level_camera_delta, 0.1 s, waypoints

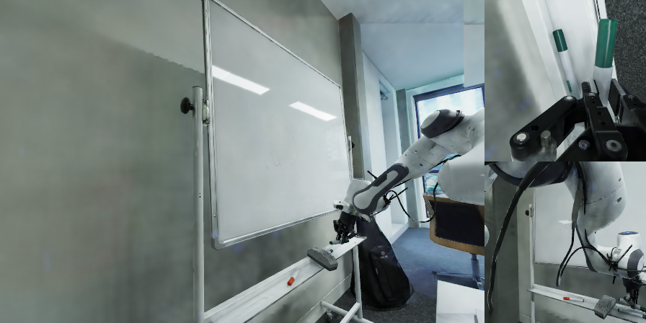R 500 338 1088, -24 93 29, 40 36 -84, 19. Camera 439, 0 -8 100, 100 3 0

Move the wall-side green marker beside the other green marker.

R490525515509486503481
